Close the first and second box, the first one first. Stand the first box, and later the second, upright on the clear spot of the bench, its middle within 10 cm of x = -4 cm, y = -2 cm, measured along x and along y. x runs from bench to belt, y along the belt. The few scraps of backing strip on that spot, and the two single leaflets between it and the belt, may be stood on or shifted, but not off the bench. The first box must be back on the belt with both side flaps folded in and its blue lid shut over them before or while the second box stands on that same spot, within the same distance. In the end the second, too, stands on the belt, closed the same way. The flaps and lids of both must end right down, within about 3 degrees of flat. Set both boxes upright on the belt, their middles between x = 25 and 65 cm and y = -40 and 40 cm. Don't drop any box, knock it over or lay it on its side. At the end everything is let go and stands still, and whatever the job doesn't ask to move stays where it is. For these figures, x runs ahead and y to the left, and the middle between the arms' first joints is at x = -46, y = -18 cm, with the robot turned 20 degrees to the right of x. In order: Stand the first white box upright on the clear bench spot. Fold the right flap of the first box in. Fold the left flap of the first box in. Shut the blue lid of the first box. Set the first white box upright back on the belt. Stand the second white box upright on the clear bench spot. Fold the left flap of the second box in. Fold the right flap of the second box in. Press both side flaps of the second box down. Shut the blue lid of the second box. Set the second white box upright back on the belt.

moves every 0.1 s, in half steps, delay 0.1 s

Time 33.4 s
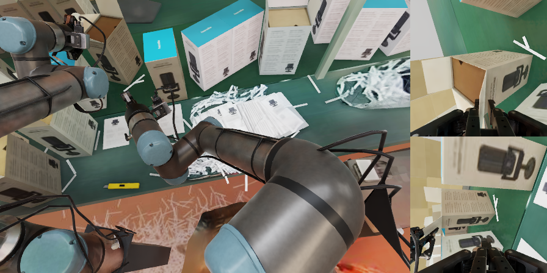C562 R420645364451538578521592468002 L380623414493564576479574436013

L497500495500500500490
hold
hold
hold
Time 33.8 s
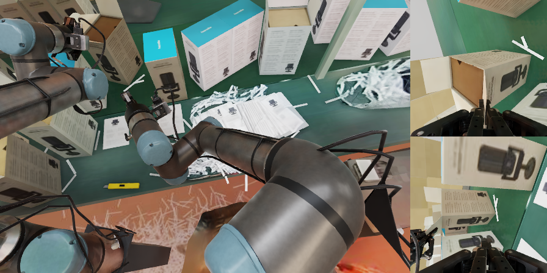C562 R420645364451538578521592468002 L379624413493564576479574436003

hold
R494500506 L516488495500488500497
R489500513 L532476492500476500497
R475500530 L546472488500468500497
R464506545 L554470484502464501497
R452510562 L552472477502468501497
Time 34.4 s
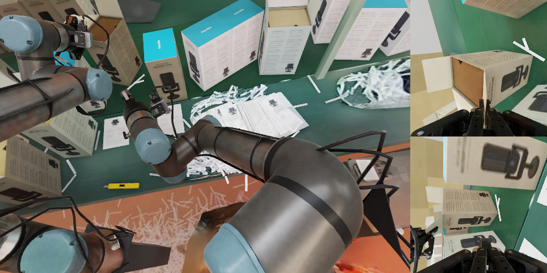C562 R418644365450538578521593468002 L382622412487565575484573434003

R444510574 L547476473502472501497
R439508583 L542478470502478501497
R435508588 L538478468503480499497
R436508586 L537480466503484499497
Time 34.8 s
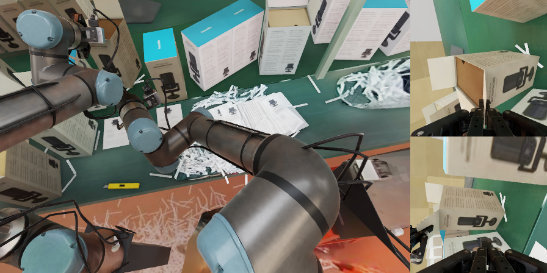C562 R412644373450538578521593468002 L388619409477565573492573432003

R439510581 L537480466503486499497
R450510568 L533482463500488500497
R461510554 L530484460500490500497
R475510536 L523488470500492500497
